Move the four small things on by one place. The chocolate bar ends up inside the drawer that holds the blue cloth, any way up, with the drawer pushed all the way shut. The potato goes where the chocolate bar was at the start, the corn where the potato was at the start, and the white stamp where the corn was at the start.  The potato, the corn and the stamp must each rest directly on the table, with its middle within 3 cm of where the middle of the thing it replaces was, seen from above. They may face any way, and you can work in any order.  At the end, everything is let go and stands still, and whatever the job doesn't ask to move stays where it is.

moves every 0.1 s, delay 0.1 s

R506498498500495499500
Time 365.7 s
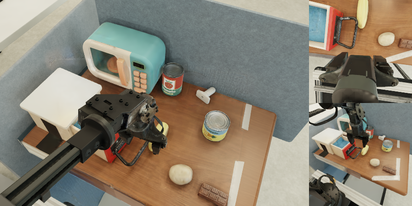C552 R494615313502599515405497532049

R511498495498489499500
R527506490497478498500
R542513487497468496500
R549522483495466497500
R551525483495464497500
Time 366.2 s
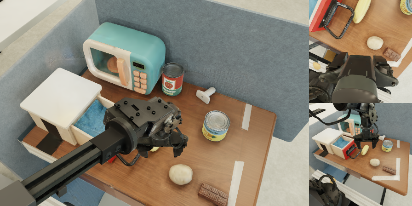C552 R505617308501599512401502486049

R550528482495463498500
R549530482495463499500
R543535483495465500500
R539538484496466500500
R525532488497476501500
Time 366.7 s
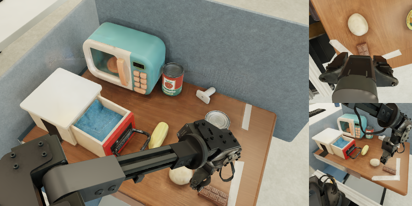C552 R528631301498600505437503422049

R512525493497487501500
R505513498498493500500
R501506499499497500500
R501503499
R502502500
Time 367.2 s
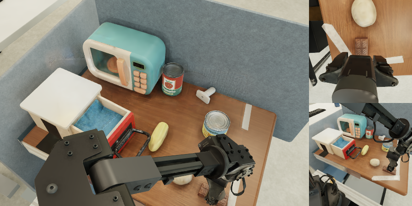C552 R533638299496600503452501412049

R501502500
hold
hold
hold
hold
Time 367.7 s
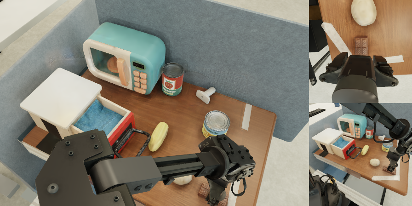C552 R533638298496600503452501412049

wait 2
R497508501
R493516502
R493522503
R494526503
R495521503
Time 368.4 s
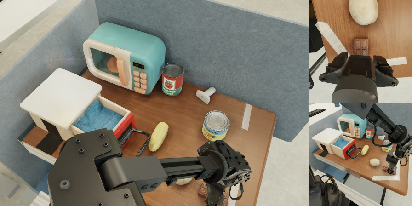C552 R534644298499600503452502413049

R494514502
R495507503
R496502503
R496501503
R497501503
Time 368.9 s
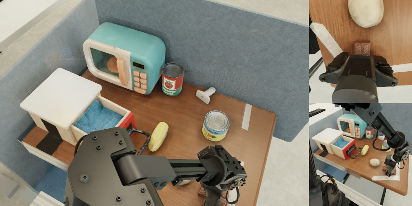C552 R534649298498600502452501412049

R496501503
R496500503
R498500502
hold
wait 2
R500500500499500500460
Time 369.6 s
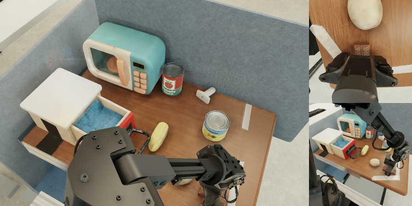C552 R533649299498600503452501412049

R499500500499500500460
R500500500500500500465
R500500500500501500471
R500500499499501500471
R500500499499500500471
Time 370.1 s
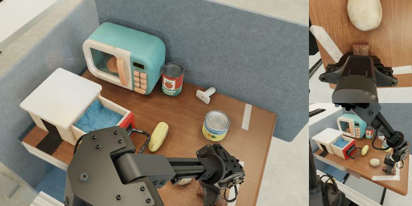C552 R533649299498600503453501412030

R501490500
R503480501
R501478502
R500478505501500497490
R499486504
R501493502
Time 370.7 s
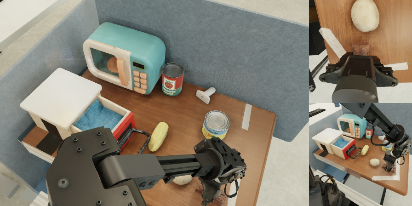C552 R531643299496600502452500412030

R502497500
R502497500
R502497500
R502497500
R502498501
R501498500
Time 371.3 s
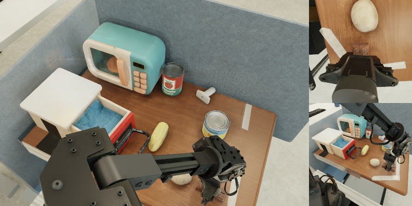C552 R531642300497600502452500412030

R500499500
hold
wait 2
R494494503
R487489505
R471479514500500500490
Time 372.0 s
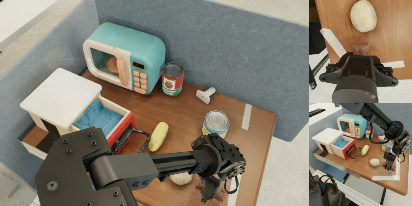C552 R530640301498600503452501412030

R458473522
R449472530501499500490
R445474533
R443475535500497499490
R442477537500497500490
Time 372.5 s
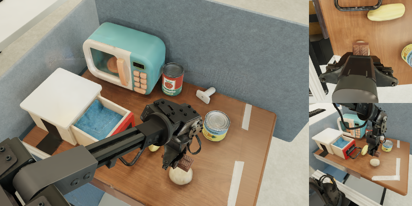C552 R509626313498600503447501415030

R441482537500496500490
R440486537501496499490
R438494537500496500490
R438499538500497500490
R448519528499497500490
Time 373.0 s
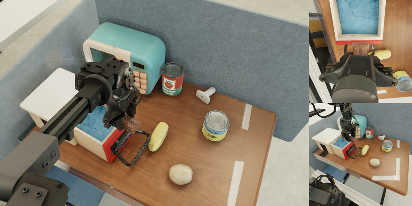C552 R480619331498600503445501416030

R458536519499496500490
R477541508
R489541500497498500490
R497529497
R498518496
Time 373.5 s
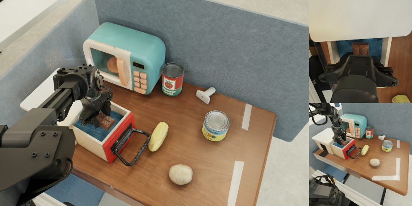C552 R467633339498600503448502414030

R499509498
R500506498
R500505498
R499504499
R499504498
R500504498
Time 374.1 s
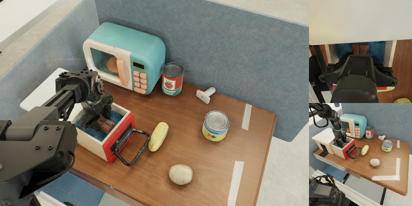C552 R466635338499600502448501414030

R500503499
R499502499
hold
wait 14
R500500500500500501514
R500499500501500500514
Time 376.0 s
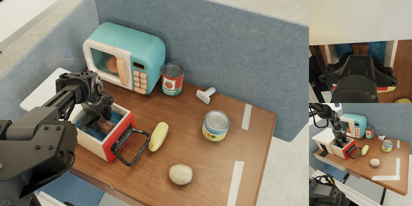C552 R466636338499600502448501414030

R501489502500501500511
R503476506
R508465502502500501500
R514457498504501502500
R530469486508501507500
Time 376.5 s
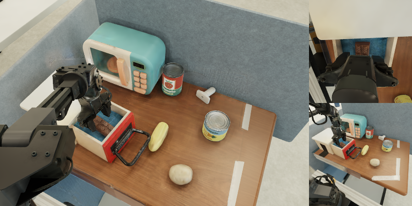C552 R467629337498600498449497414042

R545484476511502512500
R551496472510505512500
R549502474510507511500
R533519483508506510500
R520534492508506509500
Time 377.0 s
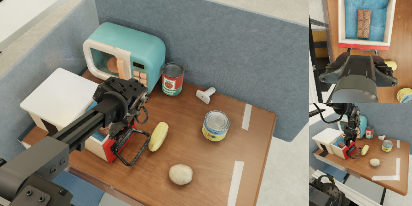C552 R483626327477596513452500412042

R498529502505503507500
R485518508501503505500
R480505516
R478497520
R473495523
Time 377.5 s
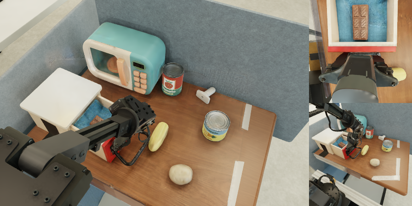C552 R481636329468593519447499415042

R466496525502498499500
R464496526503498499500
R463496526503498499500
R466496524503498500500
R468496522502497500500
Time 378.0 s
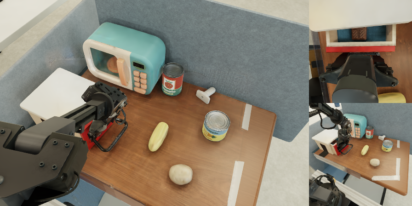C552 R466637338469593518446499416042

R477496517
R485495512503498499500
R493495508503499499500
R496495505
R498495505
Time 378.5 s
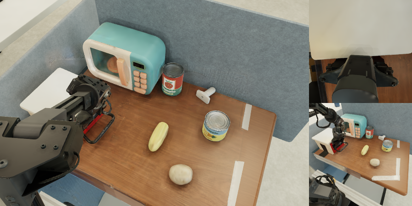C552 R458637343468593518447498415042

R498495505
R498495505
R498495505
R498496504
R499497503
R499497502
R499498502
R499499502
R499499502
R499499501
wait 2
R508499494500500500506
R517498487500500500506
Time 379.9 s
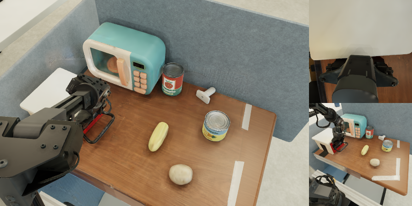C552 R458636343469593518447499415043

R533497477499497497500
R548498468497496494500
R560499462495495492500
R562499459494495491500
R563500458494496491500
